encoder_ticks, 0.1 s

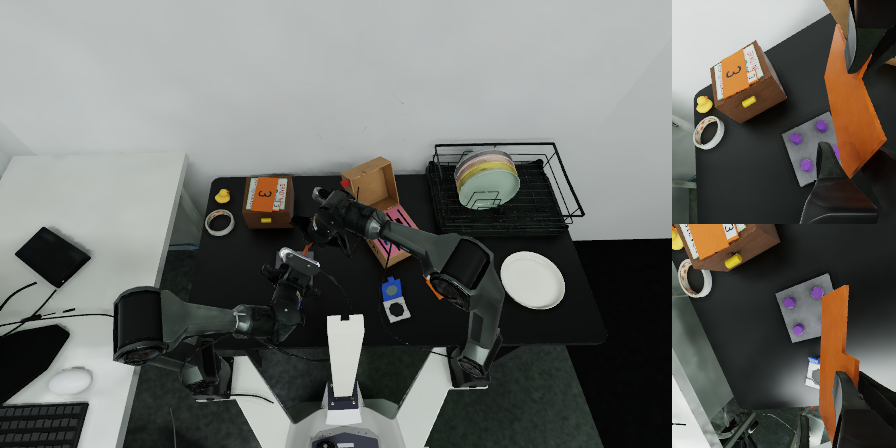R joints 53 107 -90 1 56 76, 278 57 253, 20 30 -94, -37 -86 -35, 3. L joints -76 82 -30 74 52 -101, 223 101 225, 78 -6 -62, -36 -86 -37, 25. Camera -167 10 1078, 51 -2 -86, -5 -100 -1
2651,3268,1027,2055,2687,2908,3,1188,2984,1708,2892,2640,900,25

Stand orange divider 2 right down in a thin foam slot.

2651,3268,1027,2055,2687,2908,0,1206,2995,1705,2916,2612,882,24
